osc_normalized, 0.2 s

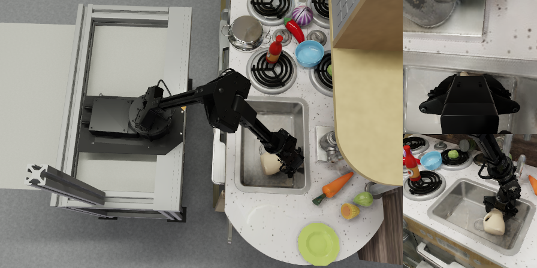R 361 -50 20, 24 16 -96, 11 -98 -14, 44. Camera 142 -277 1019, -2 27 -96, 100 8 0

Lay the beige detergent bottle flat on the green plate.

[0.000, 0.000, 0.000, 0.000, 0.000, 0.000, -0.52]
